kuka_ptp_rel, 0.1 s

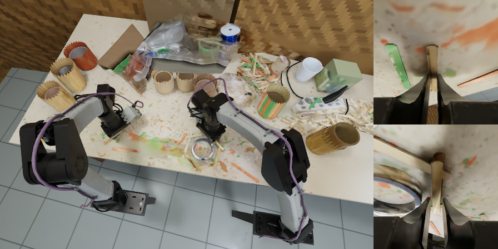R joints 44 133 108 -67 0 -6, 294 -31 18, -2 -1 -100, 77 -64 -1, 17. L joints 14 100 58 -49 0 57, 251 405 13, -1 0 -100, -68 -74 1, 10. Camera 38 53 747, 39 6 -92, 15 -99 0

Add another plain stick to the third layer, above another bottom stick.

R: PTP_REL {A1 -0.37, A2 -0.87, A3 0.47, A4 -0.95, A5 -0.10, A6 -1.67}
L: PTP_REL {A1 -1.27, A2 -0.80, A3 1.58, A4 -2.59, A5 0.04, A6 -2.46}
L: GRIP(0.0)
